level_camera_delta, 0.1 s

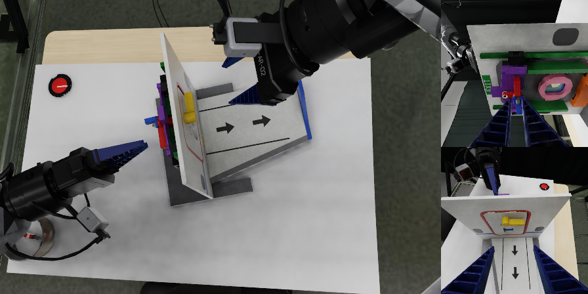R -61 580 229, -75 65 -13, -17 0 99, 61. L -224 649 146, 94 0 34, 0 100 0, 18. Camera 856, -13 97 21, 99 13 0

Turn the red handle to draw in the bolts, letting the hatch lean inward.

R500500500500500500499 L506501503500499499499
